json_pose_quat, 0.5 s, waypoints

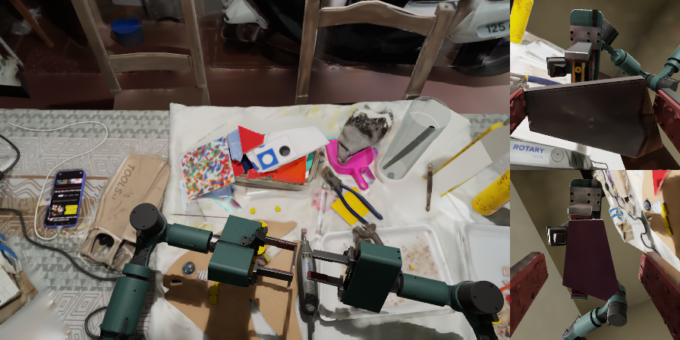R 410 -11 142, 22 98 -1, -43 9 -90, 55. L 417 46 160, -22 -98 -1, -85 18 49, 72. Camera 231 101 848, 50 2 -87, 0 -100 -2
{"right": {"position": [0.410, -0.011, 0.142], "rotation": [0.701, -0.669, 0.235, 0.080], "gripper": 0.055}, "left": {"position": [0.417, 0.046, 0.160], "rotation": [0.642, 0.571, -0.425, 0.286], "gripper": 0.072}}

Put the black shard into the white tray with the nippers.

{"right": {"position": [0.420, 0.027, 0.149], "rotation": [0.705, -0.668, 0.228, 0.069], "gripper": 0.056}, "left": {"gripper": 0.032}}
